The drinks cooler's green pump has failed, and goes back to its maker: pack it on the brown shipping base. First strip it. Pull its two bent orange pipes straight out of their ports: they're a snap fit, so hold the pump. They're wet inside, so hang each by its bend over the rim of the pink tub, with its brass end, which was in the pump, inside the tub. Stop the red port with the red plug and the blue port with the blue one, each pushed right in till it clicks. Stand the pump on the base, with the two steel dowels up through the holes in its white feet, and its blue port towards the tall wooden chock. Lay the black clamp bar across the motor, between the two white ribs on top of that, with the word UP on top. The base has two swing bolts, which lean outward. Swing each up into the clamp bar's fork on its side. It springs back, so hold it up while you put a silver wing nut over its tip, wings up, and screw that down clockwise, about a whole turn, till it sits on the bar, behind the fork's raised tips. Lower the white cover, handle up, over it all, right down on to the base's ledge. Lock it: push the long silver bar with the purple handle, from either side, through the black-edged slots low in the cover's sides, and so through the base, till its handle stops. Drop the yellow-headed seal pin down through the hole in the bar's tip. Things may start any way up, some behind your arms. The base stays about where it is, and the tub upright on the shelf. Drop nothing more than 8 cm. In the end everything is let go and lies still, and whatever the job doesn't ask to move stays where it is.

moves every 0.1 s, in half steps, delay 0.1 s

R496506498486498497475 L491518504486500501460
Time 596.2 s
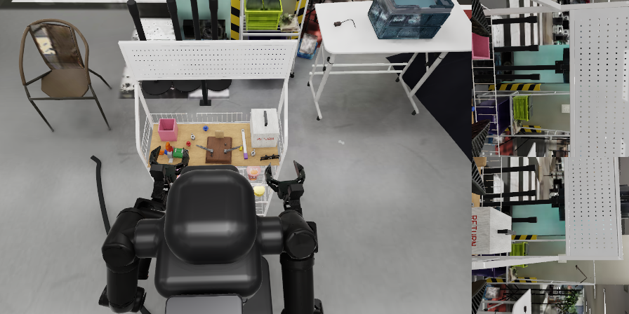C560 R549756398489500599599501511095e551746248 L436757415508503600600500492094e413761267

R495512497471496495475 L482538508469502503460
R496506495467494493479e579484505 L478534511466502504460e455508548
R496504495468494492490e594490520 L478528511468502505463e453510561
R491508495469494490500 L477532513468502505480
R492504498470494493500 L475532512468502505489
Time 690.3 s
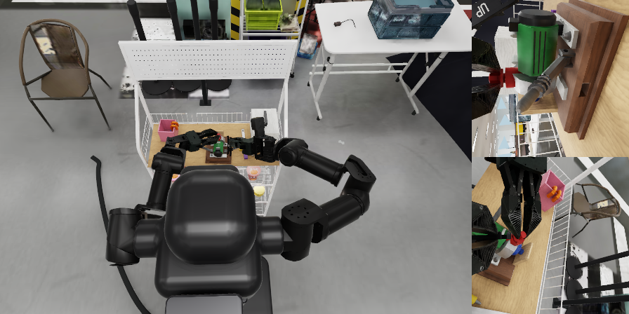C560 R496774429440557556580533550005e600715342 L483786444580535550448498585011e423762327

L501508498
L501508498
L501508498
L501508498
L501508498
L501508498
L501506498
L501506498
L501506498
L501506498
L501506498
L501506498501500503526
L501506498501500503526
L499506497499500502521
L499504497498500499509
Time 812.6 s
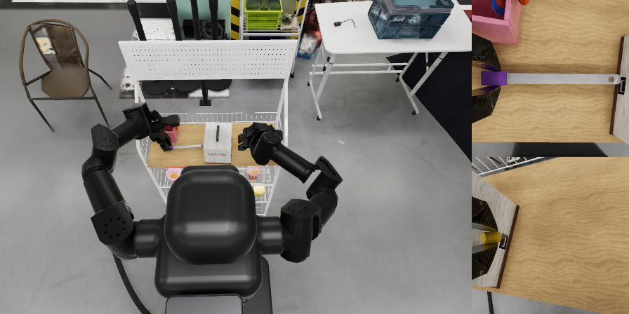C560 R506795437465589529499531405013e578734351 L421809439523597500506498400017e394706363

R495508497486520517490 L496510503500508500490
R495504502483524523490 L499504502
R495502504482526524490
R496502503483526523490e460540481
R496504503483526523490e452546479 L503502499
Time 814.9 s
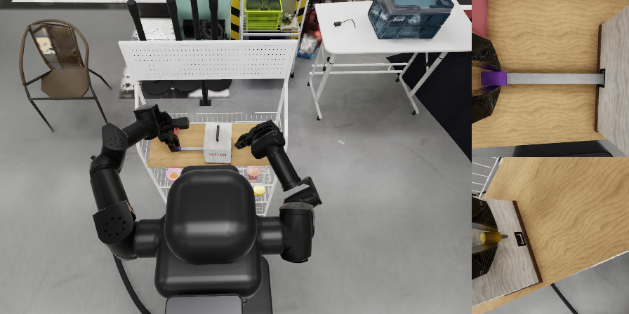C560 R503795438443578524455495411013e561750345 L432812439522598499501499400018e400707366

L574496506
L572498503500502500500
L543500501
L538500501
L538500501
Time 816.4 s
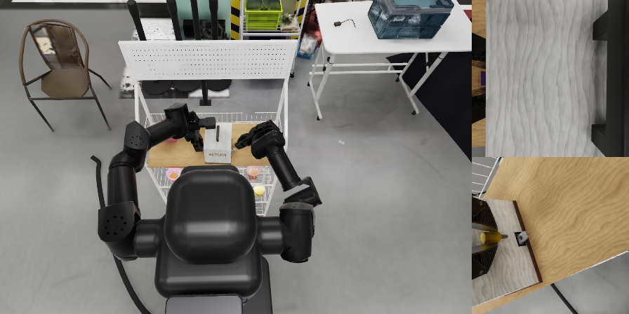C560 R503795438443578524455495411013e561750345 L461811439522598499498499400018e416710370

L512502500
L504500500
hold
hold
hold
R495514504498502499490 L501502498500500500515
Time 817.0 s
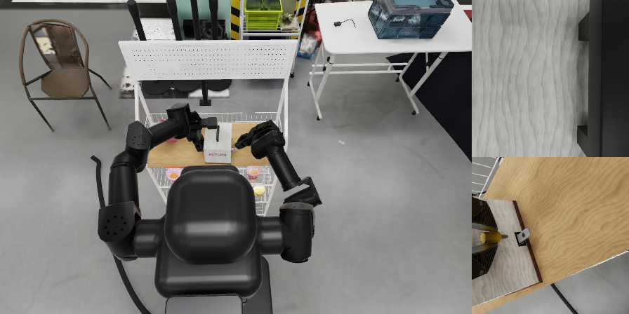C560 R503795438443578524455495411013e561750345 L463811439522598499498499400018e418710370

R490526506 L501502498500500500515
R491528504 L501500498500500500512
R499528502 L500500500500500500505
R501518498 L481478501
R500506500 L462458502
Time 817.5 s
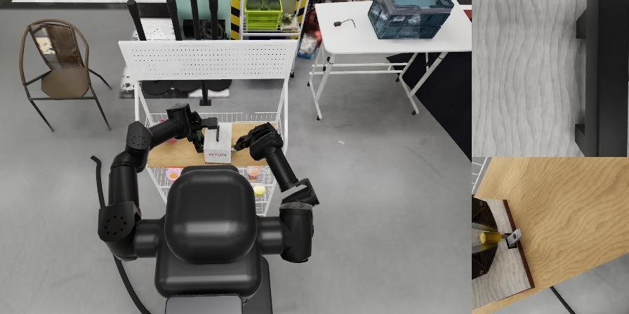C560 R502801438443579524454494411013e559751344 L463811439522598498498499400032e416709370

L448448503
L454456497
L463468496
R499496502 L470476493e465492490
L473482492e466496491
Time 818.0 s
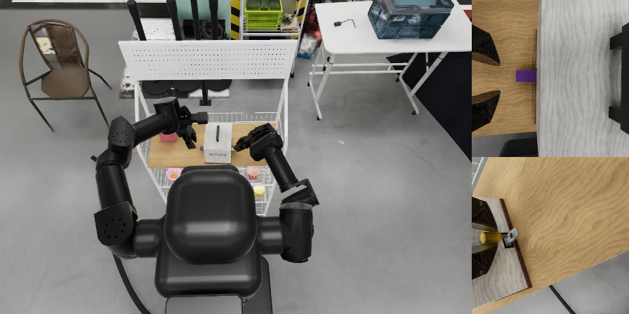C560 R502802438443579524454494411013e559751344 L452801439522598499498499400032e406703369

Re490502501 L479486493
Re490502501 L482488495
L482488499
L482490499
L483492498
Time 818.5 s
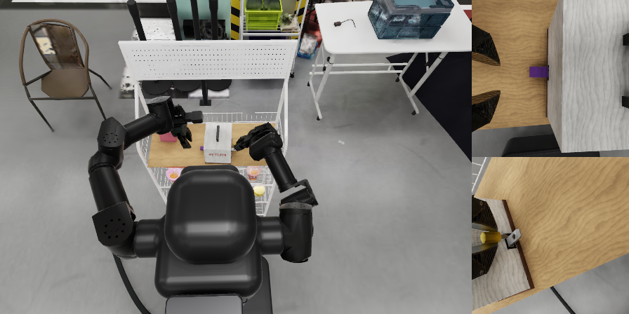C560 R502801438443579524454494411013e558751344 L447798437522597498498499400032e400702367

L483490498
L483492498
L488494500
L493496501
L497498501
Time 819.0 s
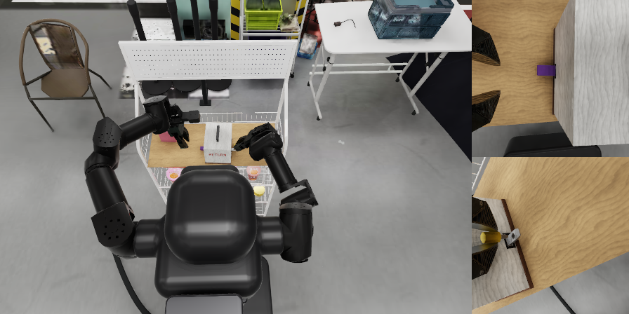C560 R502801438443579524454494411013e558751344 L445796436522597498498499400032e397700366

L497498501
L496498500
L496498503
L495498502
L496498503
hold
L496498503
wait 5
R503502499497500496490
R505506498
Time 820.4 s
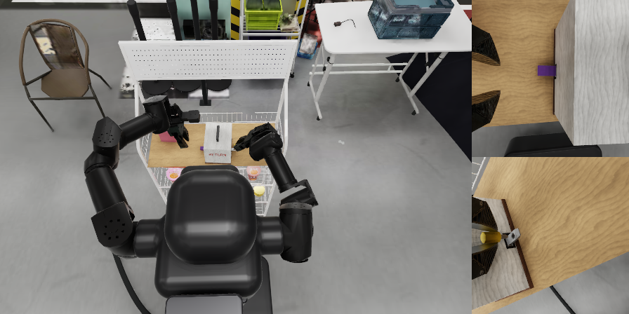C560 R502802438444579524454494411013e558751344 L444796437522598499498499400032e397700366

R502508501
R500512500
R498514499
R496514498
R496514498
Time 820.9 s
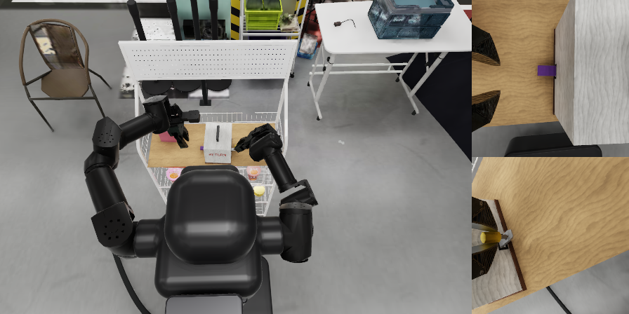C560 R503804438445580523454494411013e558751344 L444796437522598499498499400032e397700366

R499520497
R500518496
R501518494
R502518492
R502518492
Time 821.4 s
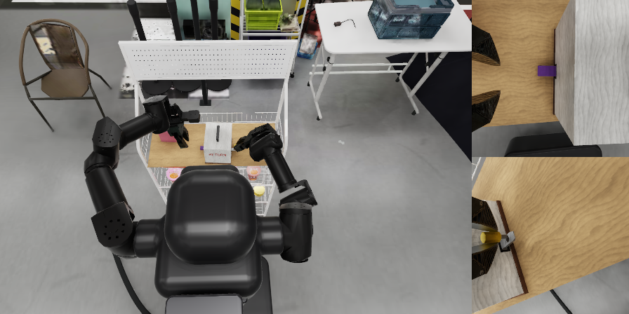C560 R502804439444579524455495411013e558751344 L444796437522598499498499400032e397700366

R502518492
R502518492
R502518492
R502518492
R502518492
R502518492
R502518492
R502518492
R503518490
R500512491
R499504493
R499498493
R498494495
R498494499
R499494502
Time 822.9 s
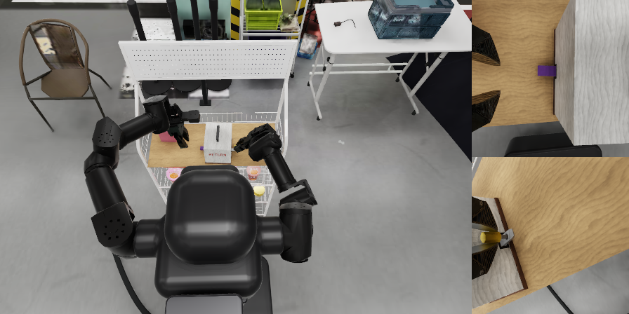C560 R502804438444580523454494411013e557751344 L444796437522598499498499400032e397700366

R499496502
R499496502
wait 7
R500502500
R498504499
R498506499
R498508499
R498512499
R498512499
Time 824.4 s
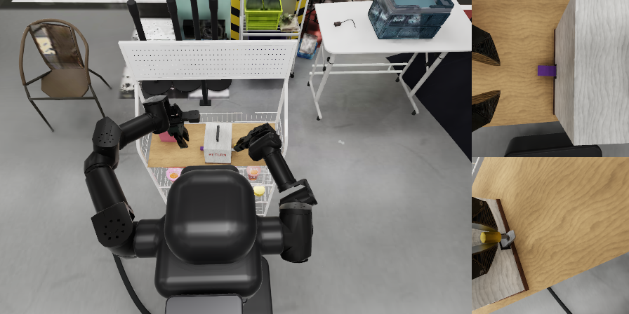C560 R502804438445580523454494411013e557751344 L444796437522598499498499400032e397700366

R499508497
R499506497
R499506497
R499504497
R501504498
R501504498
R500504500
R501504498
R501504498
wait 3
R500506500
R500510500
R501512498
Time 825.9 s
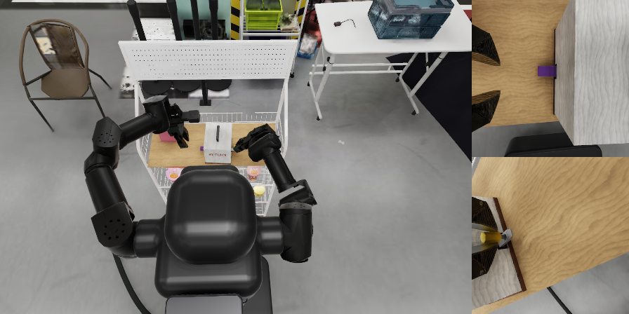C560 R502805438444580523455494411013e557751344 L444796437522598499498499400032e397700366

R501512498
R500508500
hold
hold
hold
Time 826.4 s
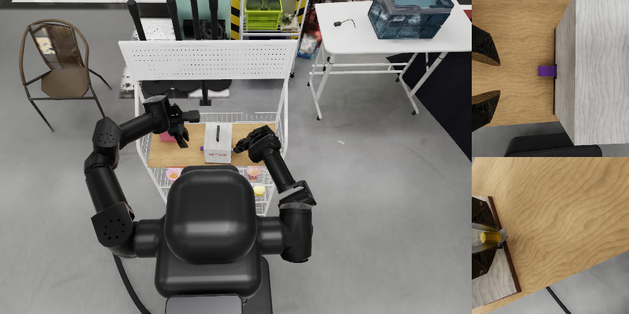C560 R502807438445580523454494411013e557752344 L444796437522598499498499400032e397700366

hold
R502500501500498500514
R502500501500498500509
R502498501500500500507
R497496501
R497496501
R497496501
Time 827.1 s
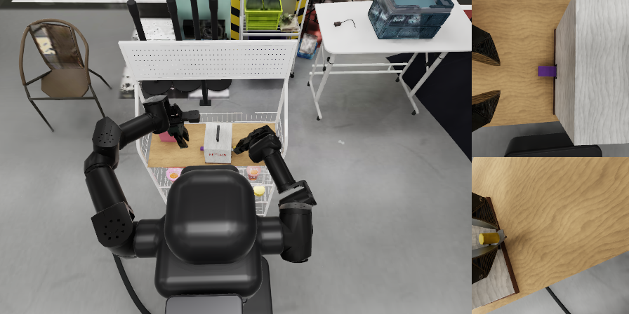C560 R502807438445580523455494411021e558752344 L444796437522598499498499400032e397700366

R497496501
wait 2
R513476493
R528456486
R535448478
R528450470
R522450464
R520452463
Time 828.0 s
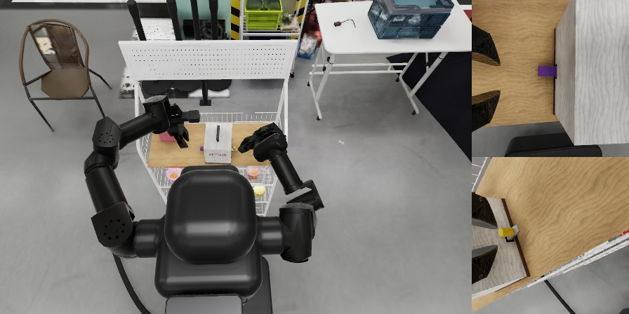C560 R508796433444580523455494411021e564751341 L444796437522598499498499400032e397700366

R512472479
R504492493
R502504496
R504504497
R503502499
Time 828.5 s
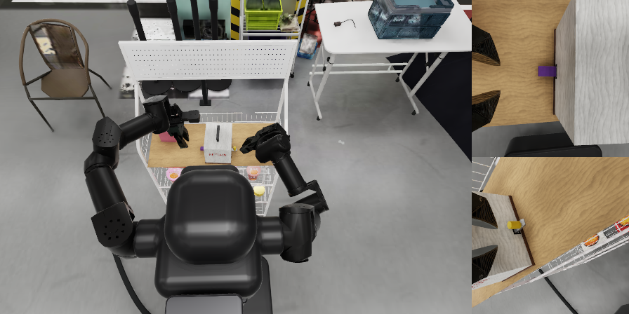C560 R509791429444580523455494411021e567751340 L444796437522598499498499400032e397700366

hold
hold
hold
R503502499
hold
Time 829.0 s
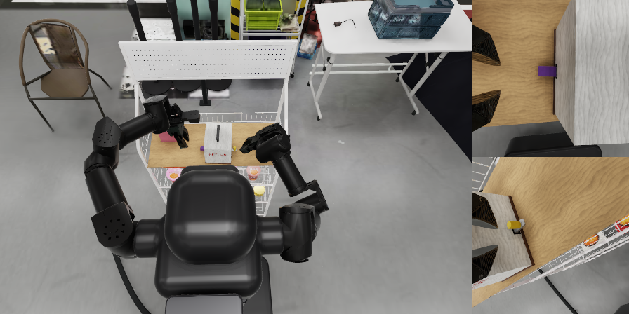C560 R510791429444580523455494411021e567751340 L444796437522598499498499400032e397700366

hold
hold
hold
hold
hold
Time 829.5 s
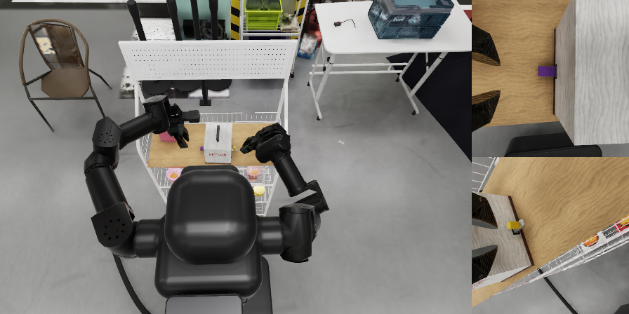C560 R510791429444580523455494411021e567751339 L444796437522598499498499400032e397700366

done
